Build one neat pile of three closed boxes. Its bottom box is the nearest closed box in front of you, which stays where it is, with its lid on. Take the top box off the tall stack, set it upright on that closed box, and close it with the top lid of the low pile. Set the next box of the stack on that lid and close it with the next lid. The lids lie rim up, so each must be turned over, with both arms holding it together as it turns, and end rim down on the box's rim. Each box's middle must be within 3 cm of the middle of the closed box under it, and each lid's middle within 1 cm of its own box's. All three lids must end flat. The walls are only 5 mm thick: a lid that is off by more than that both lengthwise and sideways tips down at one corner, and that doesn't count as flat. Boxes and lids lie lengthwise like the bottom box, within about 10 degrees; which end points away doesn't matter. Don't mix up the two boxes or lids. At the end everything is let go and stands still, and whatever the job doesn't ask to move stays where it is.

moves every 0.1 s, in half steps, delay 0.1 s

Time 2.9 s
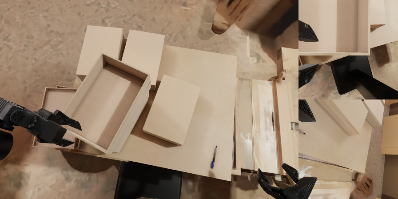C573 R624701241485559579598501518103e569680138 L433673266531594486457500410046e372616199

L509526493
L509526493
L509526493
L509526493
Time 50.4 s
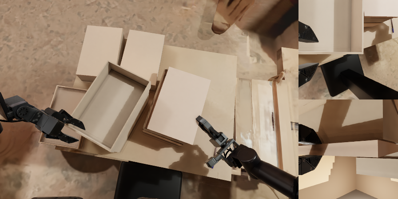C573 R561725293434498575501400499021e623650208 L431687268542588479455500411043e389576222

R503514492
R503512492
R503512492
R503512492
R503512492
R503512492
R502512494
R502512494
R503512492
R503512492
R502510494
R505510490
R507512488
R507512488
R507510490
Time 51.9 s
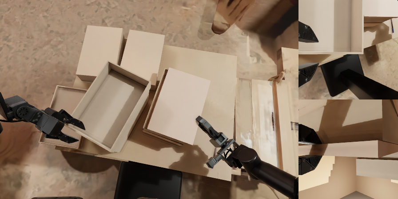C573 R561726293434499575501400500021e623650208 L431687268542588479455500411043e389576222

R505510490
R505510492
R505510492
R504510494
R504510494
R504510494
R504510494
R505510492
R504510494
R504510494496500498514
R504510494496500498511
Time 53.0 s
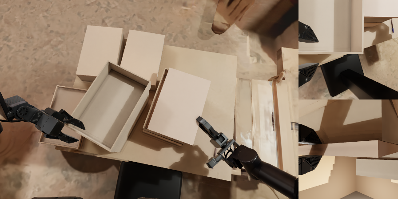C573 R561726292434500575501400500021e624650208 L431687268542588479455500411043e389576222

R504510494496500498510
R502504496
hold
hold
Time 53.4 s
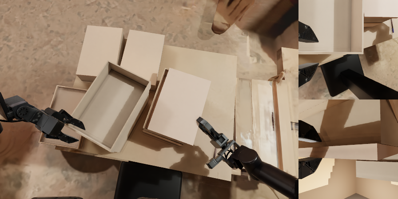C573 R562727291434501575500400502031e624650208 L431687268542588479455500411043e389576222

hold
R510502505
R519502511
R527500516
R529500520
R527500520
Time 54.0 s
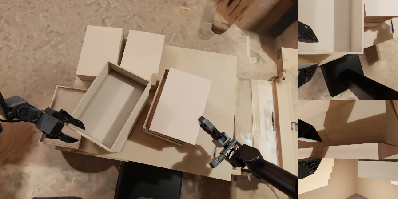C573 R565727292434502575500400502032e624650208 L431687268542588479455500411043e389576222

R525500520
R523498520
R521496521
R514502523
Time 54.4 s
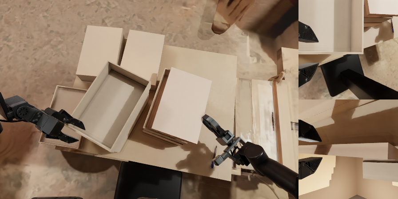C573 R570728295434503575499400503032e623650210 L431687268542588479455500411043e389576222

R506508524
R496510524
R492510522
R487504517
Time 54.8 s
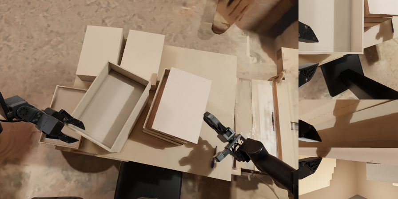C573 R572730299434502575499400502032e621652213 L431687268542588479455500411043e389576222

R479504513
R475504508
R470504506
R468504504
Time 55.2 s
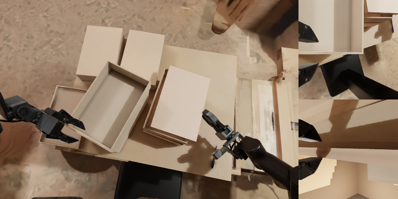C573 R570730302435501576499400501033e619653214 L431687268542588479455500411043e389576222

R468504504
R470504502
R472506502
R478506500
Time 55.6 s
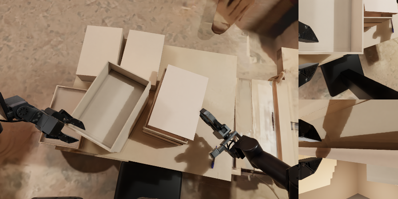C573 R567729303435501576499400501033e619653215 L431687268542588479455500411043e389576222

R482506497
R499498492
R511488487
R526470472
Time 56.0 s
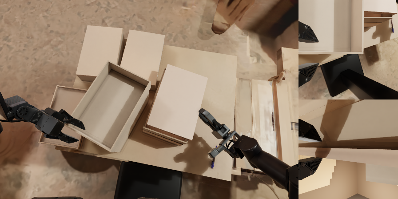C573 R566729302434502575499400502033e620652214 L431687268542588479455500411043e389576222

R535454462
R538442446
R541436435
R536444442
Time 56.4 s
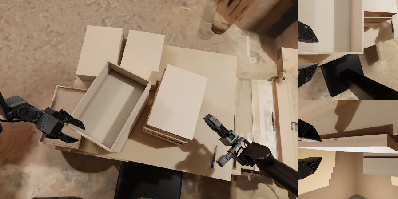C573 R573721292434503575499400503032e626645205 L431687268542588479455500411043e389576222

R529452454
R511470479
R504486496
R496492504
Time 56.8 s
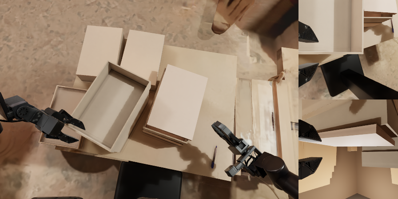C573 R578715284434503575499400503032e631639196 L431687268542588479455500411043e389576222

R498492504
R498492504
R498494504
R498496504
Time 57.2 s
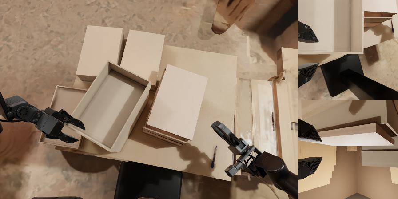C573 R578715284434502575499400502032e631638196 L431687268542588479455500411043e389576222

R498496502
R498496502
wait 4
R495508508502498502510
R489518513502496502510
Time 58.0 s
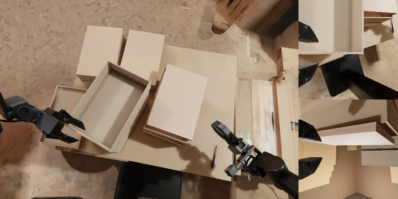C573 R578714285434501575500400501033e631639196 L431687268542588479455500411043e389576222

R485528515498494502508
R489526511498494504500
R489524511500494504500
R487528511498492502500
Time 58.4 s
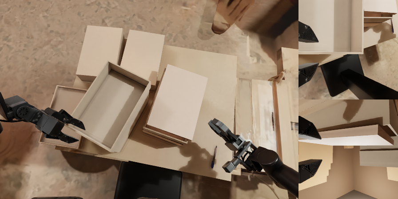C573 R575718288431499572503400500042e628643204 L431687268542588479455500411043e389576222

R487528513498492502500
R489528513500494504500
R487530511498494504500
R485530511498494502500
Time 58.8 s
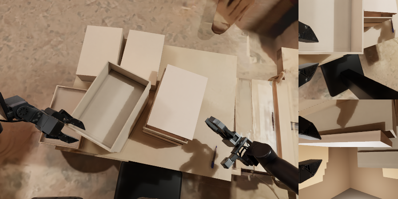C573 R573721291428497569505400500042e624648210 L431687268542588479455500411043e389576222

R489526511498494502500
R489524507498494502500
R492522505
R490518505498498500500
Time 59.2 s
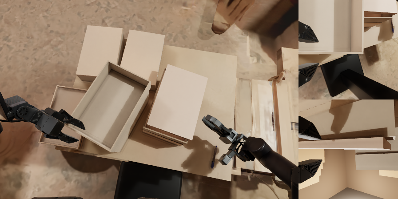C573 R570725294425496566506400501042e619652215 L431687268542588479455500411043e389576222

R488512503
R488510503500498502500
R488510503
R488510503
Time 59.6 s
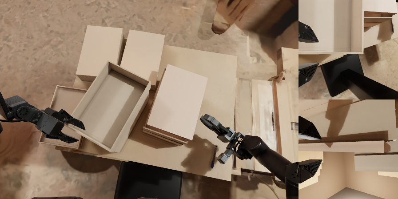C573 R568726295424495565507400501042e617654217 L431687268542588479455500411043e389576222

R492506503
R492504503
R492504501
R490502501
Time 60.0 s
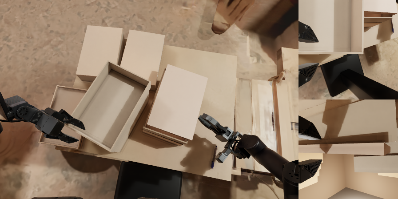C573 R566727296424495565507400501042e616655218 L431687268542588479455500411043e389576222

R490502501
R492502501
R492502501
R492502501
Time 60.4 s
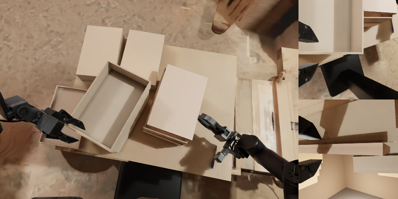C573 R565727296424495565507400501042e616655218 L431687268542588479455500411043e389576222

R490502501
R490500503
R492500501
R494500502
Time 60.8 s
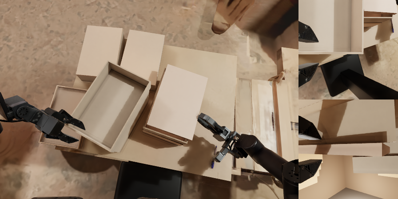C573 R563727296424495565507400501042e616655218 L431687268542588479455500411043e389576222

R494502504
R492500503
R492500501
hold
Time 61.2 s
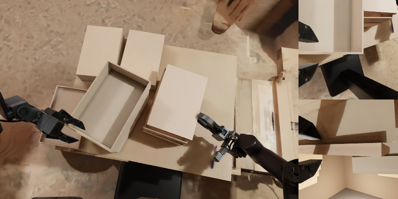C573 R562727297424495565507400501042e616655218 L431687268542588479455500411043e389576222

hold
hold
hold
R502502500498498500460
R502500500500498500460
